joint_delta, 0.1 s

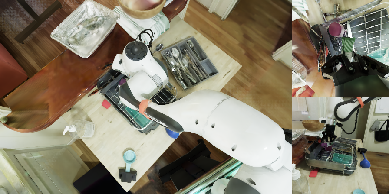R joints 4 35 7 -90 -5 134 -75, 728 130 181, 15 2 -99, -99 4 -15, 30. Camera 442 217 915, 23 -13 -97, -49 -87 0

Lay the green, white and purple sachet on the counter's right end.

R481435482437526486558470
